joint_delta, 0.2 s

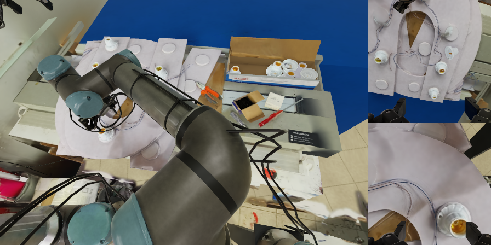R joints 143 -47 58 -102 -90 -12, 358 421 124, 0 0 -100, -91 41 0, 88. L joints 102 -93 79 -101 -90 -1, 521 526 484, 41 9 -91, -22 98 0, 88. Camera 78 -7 752, 44 15 -89, 17 -98 -8

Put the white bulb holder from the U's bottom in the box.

R533499498504500528499 L500500500500500500501
